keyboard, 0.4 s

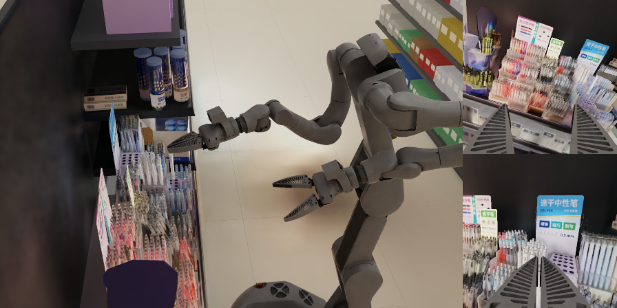R -202 1042 1557, -91 13 -39, -40 -4 92, 5. L 154 1083 1324, -94 32 -12, -21 -28 94, 119. Camera 1385, 0 56 83, 100 0 0

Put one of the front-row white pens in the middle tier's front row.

R> d1 f16 w4 x4
